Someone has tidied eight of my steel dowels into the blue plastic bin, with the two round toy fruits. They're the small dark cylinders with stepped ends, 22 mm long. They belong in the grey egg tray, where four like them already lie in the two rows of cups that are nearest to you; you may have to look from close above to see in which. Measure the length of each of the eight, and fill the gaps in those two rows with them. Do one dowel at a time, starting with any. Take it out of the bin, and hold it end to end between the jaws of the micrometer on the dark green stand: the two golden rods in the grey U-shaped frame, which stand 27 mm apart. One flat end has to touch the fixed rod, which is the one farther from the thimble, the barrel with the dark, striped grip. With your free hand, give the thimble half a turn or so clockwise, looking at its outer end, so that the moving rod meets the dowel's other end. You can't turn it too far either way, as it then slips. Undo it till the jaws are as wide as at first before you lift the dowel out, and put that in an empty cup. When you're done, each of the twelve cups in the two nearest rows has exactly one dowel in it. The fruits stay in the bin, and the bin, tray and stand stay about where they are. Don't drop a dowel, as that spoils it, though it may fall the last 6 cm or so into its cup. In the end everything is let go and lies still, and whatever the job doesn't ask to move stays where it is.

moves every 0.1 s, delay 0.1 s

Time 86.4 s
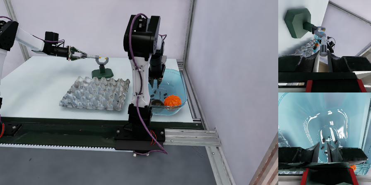C533 R517631469513590542596499472025 L418603513594523524515406531024

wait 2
R500502499
R501504499
R501508499
R500512499
R500514499
R500515500
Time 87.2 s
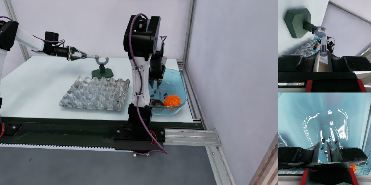C533 R517633469513590542596499472025 L418603513594523524515406531024

R501513501
R501510502
R501507502
R501506502
R500505501
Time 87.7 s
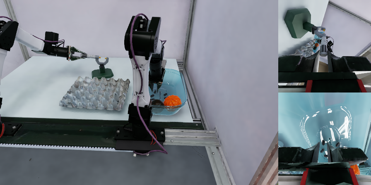C533 R517636469513590542596499472025 L418603513594523524515406531024

R500505500
R500504499
R500504499
R500503499
R500504499
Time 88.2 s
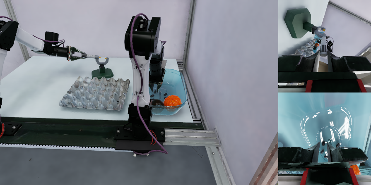C533 R517637469513589543596499472025 L418603513594523524515406531024

R500503499499500501475
R500502499499500500475
R500500499500500500485
R500500500500500500489
R500500500500500500489
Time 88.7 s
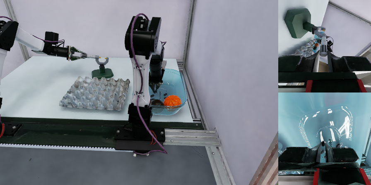C533 R517638469513590542596499472011 L418603514594523524515406531024

R500500500500500500489
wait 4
R500493500
R500486500
R497465502500501501490
R493445504500502501490
R480429517504510506490
R467424524507517510490
R450439528507526516490
R440454528506532520490
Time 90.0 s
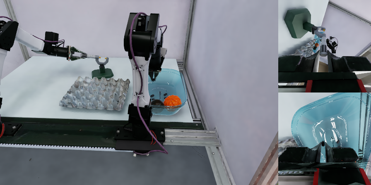C533 R511617478511588546593508464011 L418603514594523524515406531024

R437469530505537523490
R438478535505540524490
R439482539506542524490
R440480542507543524490
R440477545509543524490
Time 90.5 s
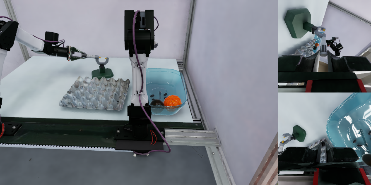C533 R486610491505587549567533433012 L418603514594523524515406531024

R441475547510543523490
R441477548510542522490
R440479550510540521490
R443485547508532516490
R448490543506525511490
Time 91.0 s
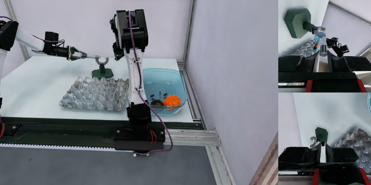C533 R461606510504584554525552418012 L418603514594523524515406531024

R460496532503517506490
R470501523502512502490
R482503513501509500490
R488502508501507499490
R492498505501505498490
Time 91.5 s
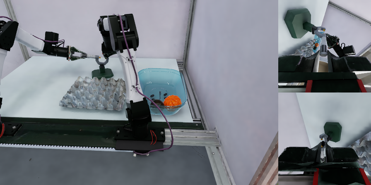C533 R448609519506584555511554417012 L418603514594523524515406531024

R494495504502504498490
R495493503502503498490
R495493501502502498490
R496492501502502498490
R496492501502502498490
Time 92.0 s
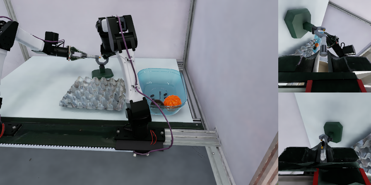C533 R447611520507584554510554416012 L418603514594523524515406531024

R496491501502502498490
R497491501502502498490
R497491501
R497493500
R499496499
hold
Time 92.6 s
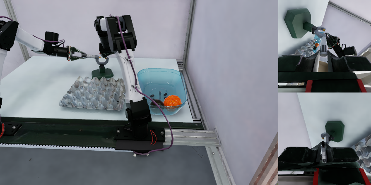C533 R445608521509582556510555417012 L418603514594523524515406531024

R503501500
hold
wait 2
R498500502500499501490
R495501503499499502490
R495501503
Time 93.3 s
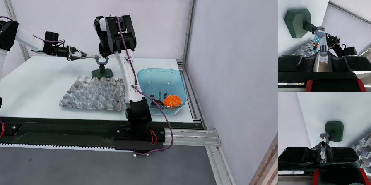C533 R446608521510582556510555417012 L418603514594523524515406531024

R496502501
R497502498
R497501498
R497500498
R497500498
R497500498
R497500499
